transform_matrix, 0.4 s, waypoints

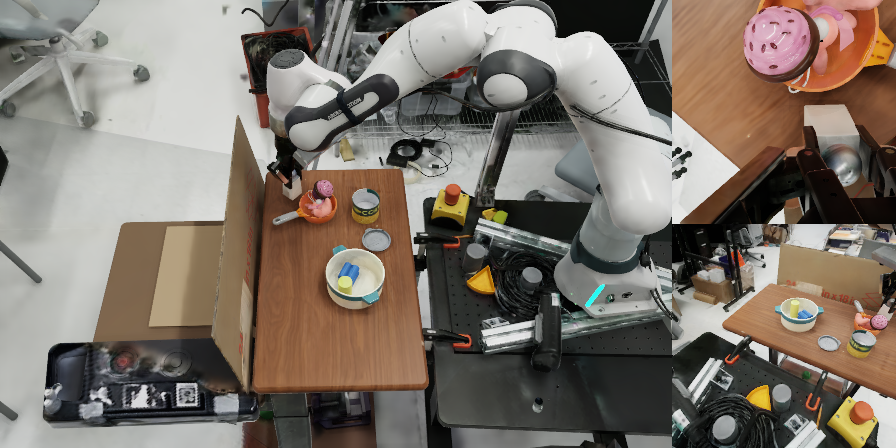R 666 -201 72, 2 0 -100, 59 81 1, 30. Camera 492 858 1188, 4 -64 -77, -100 -7 0
matrix: -0.806 0.592 0.019 0.666 0.592 0.806 -0.005 -0.201 -0.018 0.007 -1.000 0.072; gripper: 0.030

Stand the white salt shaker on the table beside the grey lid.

matrix: -0.947 0.320 -0.001 0.597 0.320 0.947 0.004 -0.148 0.002 0.003 -1.000 0.188; gripper: 0.000
